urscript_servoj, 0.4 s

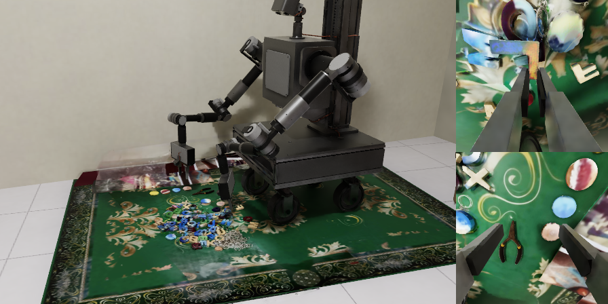R joints 127 -73 -122 -75 32 99 5, 460 -283 113, 0 0 -100, 35 -94 0, 54. L joints -136 -95 5 68 122 77 -50, 312 27 58, -18 0 -98, -48 -87 9, 6. Camera 904 1614 945, -32 -88 -34, -94 34 0
servoj([2.2103, -1.2703, -2.1365, -1.3046, 0.5510, 1.7280, 0.0838]) # right
rq_move(86) # right
servoj([-2.3660, -1.6665, 0.0831, 1.1945, 2.1321, 1.3515, -0.8700]) # left
rq_move(235) # left

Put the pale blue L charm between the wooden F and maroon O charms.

servoj([2.1999, -1.2658, -2.1362, -1.3136, 0.5472, 1.7215, 0.0915]) # right
rq_move(88) # right
servoj([-2.2785, -1.7012, 0.0522, 1.1634, 2.0337, 1.3875, -1.0095]) # left
rq_move(247) # left
